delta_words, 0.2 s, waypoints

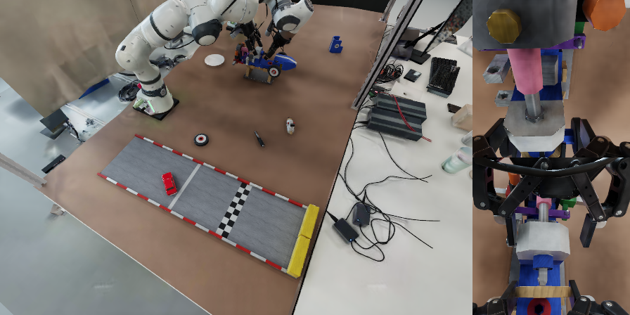R 173 712 1211, -41 85 33, 39 -16 91, 64. L 123 707 1240, 48 86 -18, 39 -3 92, 87. Camera 869, -1 83 56, 100 2 0

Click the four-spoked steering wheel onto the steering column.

R left 1 tipaway 0 close 40 L left 2 down 8 near 6 tipnear 1 tipleft 1 close 39
